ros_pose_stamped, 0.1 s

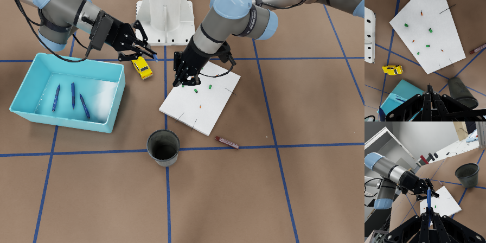R 361 -47 228, 21 84 -49, 55 -52 -65, 9. L 423 29 158, 11 -41 -91, 91 41 -7, 3. Camera 847 -9 802, -41 7 -91, 6 100 5
right_pose: {position: {x: 0.3610, y: -0.0465, z: 0.2280}, orientation: {x: -0.840, y: -0.202, z: -0.235, w: 0.446}}
right_gripper: {position: 0.0093}
left_pose: {position: {x: 0.4230, y: 0.0289, z: 0.1578}, orientation: {x: 0.524, y: 0.824, z: -0.145, w: 0.160}}
left_gripper: {position: 0.0035}

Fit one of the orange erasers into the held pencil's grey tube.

right_pose: {position: {x: 0.3609, y: -0.0465, z: 0.2281}, orientation: {x: -0.839, y: -0.202, z: -0.235, w: 0.446}}
right_gripper: {position: 0.0003}
left_pose: {position: {x: 0.4301, y: 0.0208, z: 0.1962}, orientation: {x: 0.401, y: 0.872, z: -0.188, w: 0.206}}
left_gripper: {position: 0.0001}
